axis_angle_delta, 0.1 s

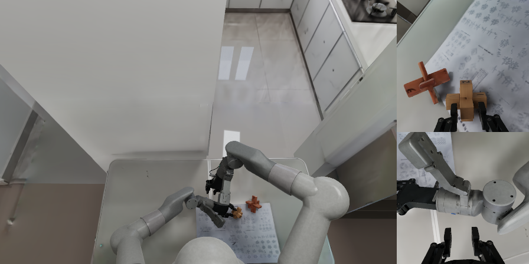R 363 -39 254, -30 31 -90, 7 95 30, 27. L 305 -153 49, -16 -85 -50, -70 46 -55, 32. Camera 79 29 1342, 48 -1 -88, -2 -100 0

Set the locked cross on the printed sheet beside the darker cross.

right position: 0.0 0.0 0.0; rotation: -0.03 0.97 -0.25 0.1; gripper: 2.7
left position: 0.0 0.3 0.3; rotation: -0.72 -0.61 -0.33 0.1; gripper: 3.2
